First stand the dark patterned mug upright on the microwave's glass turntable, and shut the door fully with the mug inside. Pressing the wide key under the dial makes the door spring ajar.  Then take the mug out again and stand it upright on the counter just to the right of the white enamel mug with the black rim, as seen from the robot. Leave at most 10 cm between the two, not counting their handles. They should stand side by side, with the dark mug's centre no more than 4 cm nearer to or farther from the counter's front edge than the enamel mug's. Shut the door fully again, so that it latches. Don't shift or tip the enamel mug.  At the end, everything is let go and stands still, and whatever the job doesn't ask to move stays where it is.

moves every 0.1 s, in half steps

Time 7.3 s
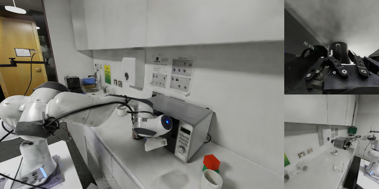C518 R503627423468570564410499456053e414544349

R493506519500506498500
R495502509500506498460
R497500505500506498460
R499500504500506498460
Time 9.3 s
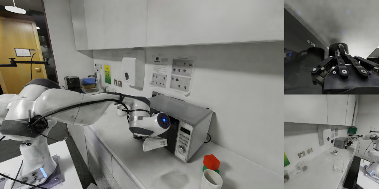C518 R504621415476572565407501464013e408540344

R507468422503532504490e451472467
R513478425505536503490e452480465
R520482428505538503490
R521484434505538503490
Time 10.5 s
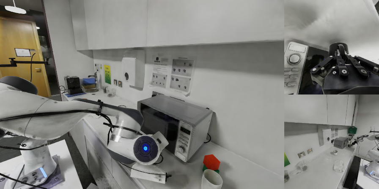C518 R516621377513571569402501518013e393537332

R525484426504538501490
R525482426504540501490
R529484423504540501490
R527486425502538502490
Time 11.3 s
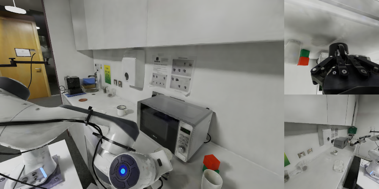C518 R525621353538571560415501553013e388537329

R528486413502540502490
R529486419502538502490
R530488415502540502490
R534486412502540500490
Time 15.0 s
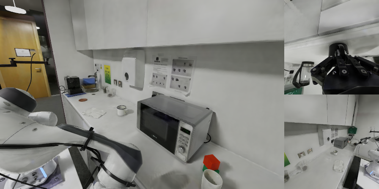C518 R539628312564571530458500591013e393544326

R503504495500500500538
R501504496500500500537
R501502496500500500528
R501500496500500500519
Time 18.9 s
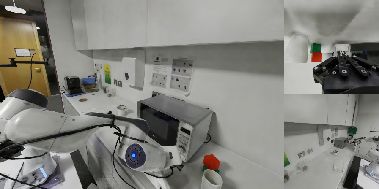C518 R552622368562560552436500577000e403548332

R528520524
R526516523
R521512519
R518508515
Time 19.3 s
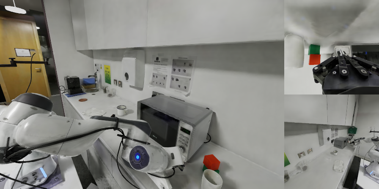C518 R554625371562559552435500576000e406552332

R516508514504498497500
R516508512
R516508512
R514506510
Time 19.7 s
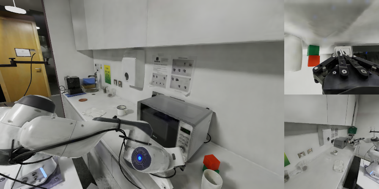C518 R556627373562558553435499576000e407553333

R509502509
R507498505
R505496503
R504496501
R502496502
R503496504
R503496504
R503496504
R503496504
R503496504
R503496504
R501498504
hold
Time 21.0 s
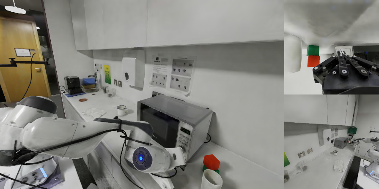C518 R557627373562558553435499576000e408554333

hold
hold
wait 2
R503500504
R505506507
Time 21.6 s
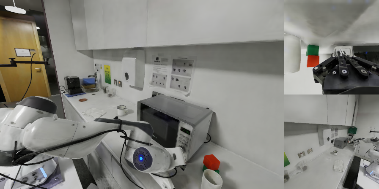C518 R557627374562558554435499576000e408555333

R507510509
R507510509
R509512509
R509514509
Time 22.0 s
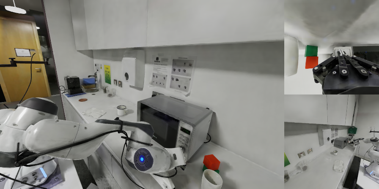C518 R558628375561557555434499575000e409556333

R511514508
R511514504
R513510504
R515508504
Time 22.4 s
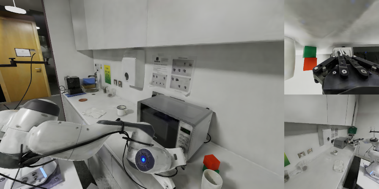C518 R559629377561557555434498575000e411558334

R515506504
R515504506
R517504506
R515504504
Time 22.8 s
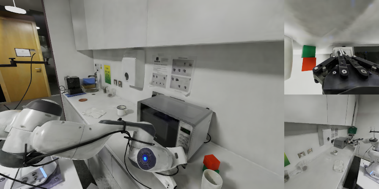C518 R560629379561556555434499575000e412558335

R515504504
R517504506
R515504504
R518502510
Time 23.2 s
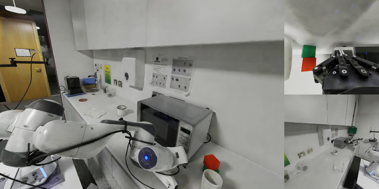C518 R562630379561557555434500575000e413559336

R520502515
R518502514
R520502515
R522502515
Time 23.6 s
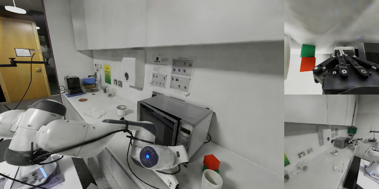C518 R563630380562557555433500575000e414559338

R518502514
R520502515
R500500500500500500500
R500500500
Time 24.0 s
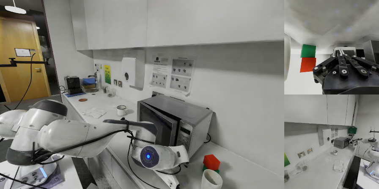C518 R564630380562557554434501575000e415559338

hold
hold
R481486483497502505500
R464472463491504509500
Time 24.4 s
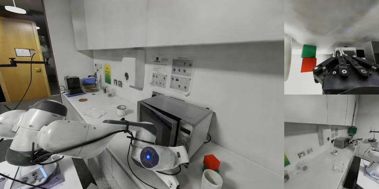C518 R563630379562557554434501575000e414559338

R458468460490504512500
R444426460486506518500
R434392465483508525500
R432362476478508529500
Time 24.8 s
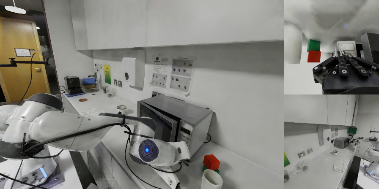C518 R561620374561561551435501576000e410551339

R433346482476510532500
R434342489475514534500
R439346495473516534500
R444350504475516534500e454400586
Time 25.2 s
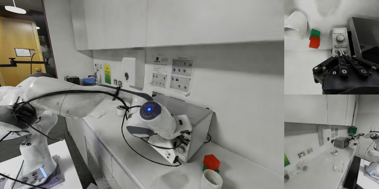C518 R555595375553572544436501577000e404533348

R451350509476518532500e465424578
R461358524478518531500
R467370539480518531500
R483412551485514522500
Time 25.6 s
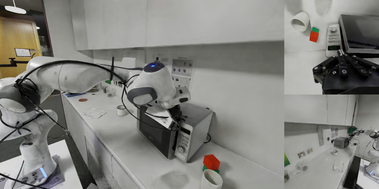C518 R550573382545583533440501580000e401525358

R494448553492512513500
R500480544495510509500
R500498530497508508500
R500502512499508506500
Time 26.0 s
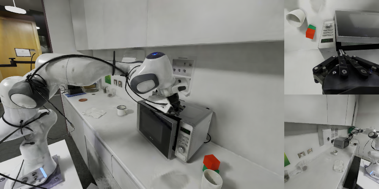C518 R550569390543585530441501581000e403524363

R501504508499506504500
R503508506501506504500
R503510508501506504500
R505512509501506504500
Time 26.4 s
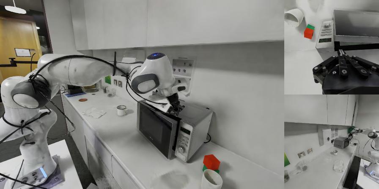C518 R550570393542586530441501581000e403525364

R505510509501508504500
R507510509500508502500
R507506507500508502500
R508502503500506500500
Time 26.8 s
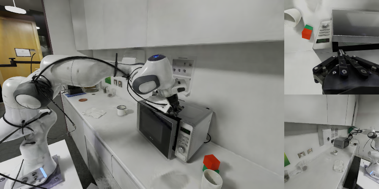C518 R550572395541586530441500581000e404525365

R508500497500506500500
R507498495500506500500
R507498493500508500500
R507496493500508500500
R507496493500508500500
R507496493500506500500
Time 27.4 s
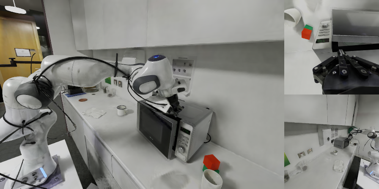C518 R551572395541586529441501581000e405525365

R505496493502506500500
R505498495502506500500
R505498495502506500500
R505498495500506500500
R505496495500506500500
R505496495500506500500
R505496493500506500500
R505496493502506500500
R505498493502506500500
R505498493500506500500
R505496493500506500500
R505496493500506500500
R505496493500506500500
R505496493500506500500
R503498493500506500500
R503498495
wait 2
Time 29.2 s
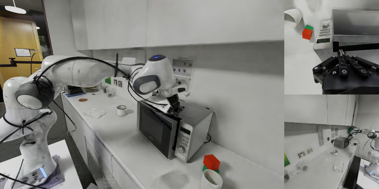C518 R551572395542586529442500582000e405526365

hold
R496510501500508500500
R492522501500512502500
R481538495500510502500
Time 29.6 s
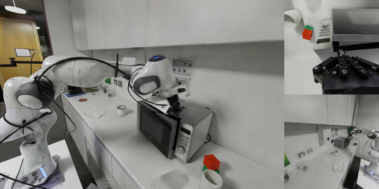C518 R552573395542586528445500584000e405525365

R470550486498506502500
R450552477496504503500
R431546468497504505500
R403536474493506509500
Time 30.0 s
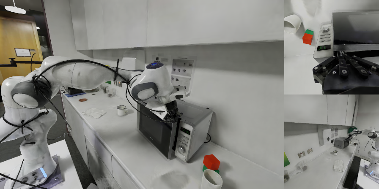C518 R549580393543586527447500585000e403524365

R383528487492506513500
R390520496492504513500
R384520495490504514500
R377520490490504516500
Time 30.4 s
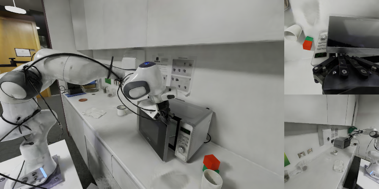C518 R539581392539589523449500586000e394517367

R387522484490504516500
R379522475490504518500e415450539
R372522470489502520500e412452547
R376522468491500520500
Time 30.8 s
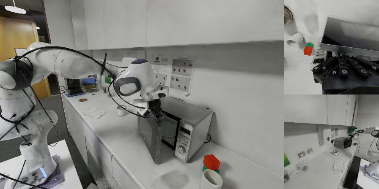C518 R529581391536591520450501587000e387512370

R372524468491500520500
R368524471490500518500
R373524474490500518500
R367526477490500516500
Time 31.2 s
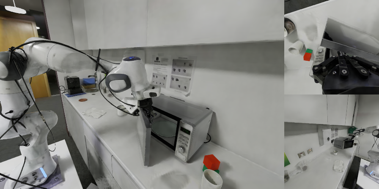C518 R514580388529594518450500586000e376507379

R364526480490500514500
R372528480492502511500
R370528479491504509500
R366528481491504509500
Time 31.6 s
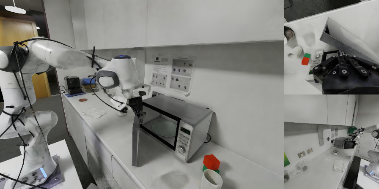C518 R501580388526595516449500586000e366505393

R374526484493504507500
R374526492495504507500
R372526498497504505500
R381526501e413532608
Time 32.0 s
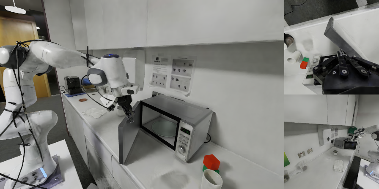C518 R487580389524596513449501586000e355506406

R380526507e408540606
R378526512
R390526510
R391526516502504500500
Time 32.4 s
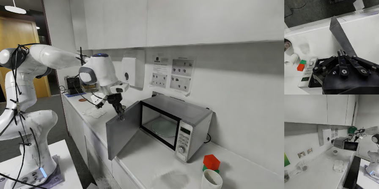C518 R474580394524596513448501586000e343511416

R392526522
R409526515
R408526520
R406528524504504499500
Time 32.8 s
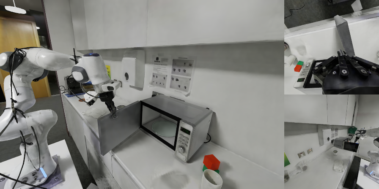C518 R463580399524596513448502585000e331516423

R418528518506504499500
R414528523506506497500
R409528525506506497500e414576551
R422528519506508499500
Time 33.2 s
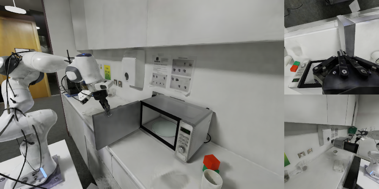C518 R453580406525596514447502584000e321522426

R463522485506506497500
R507518450509506493500
R540516425513504492500
R562514410515502490500
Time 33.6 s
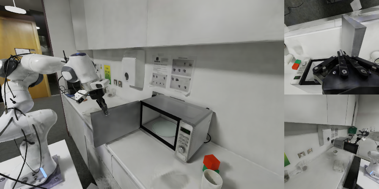C518 R453579403530594514447504585000e318525428

R573516404517500489500
R560518427513500494500
R563514432513498494500e585456484
R567510432513498492500e588458479
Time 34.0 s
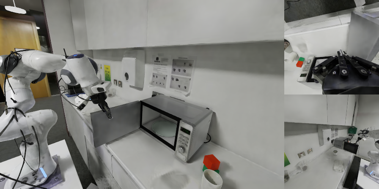C518 R461579393533592519446503584000e327518424

R576506422515498490500
R561510434511500492500
R563520432511500494540
R565526430511500492540
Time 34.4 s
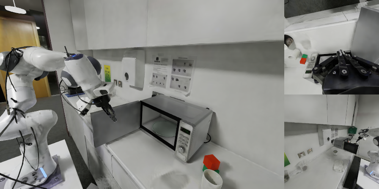C518 R468578386537591522444502583002e334514421

R571530421513502490540e588464455
R557530435511502492540e576474467
R557536431511504494533
R558542427511506492524
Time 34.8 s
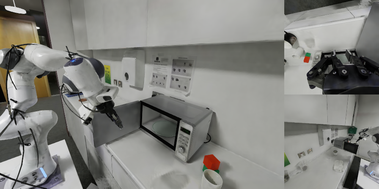C518 R477580377540588525445502583041e344509414

R563546420511506492516
R549542434509506493507
R551544432509506493500
R554544429509506493500
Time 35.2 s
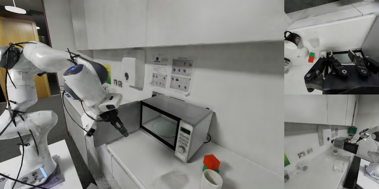C518 R484584368543586526446502584053e352506406

R559548423511506490500
R547542436509506493500
R551544432511506492500
R554544427511506490500
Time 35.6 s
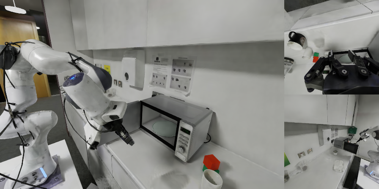C518 R491588360547584527448501586053e359505397

R559546421509506491500
R545542435509504493500
R547544433509504493500
R550546426509506493500
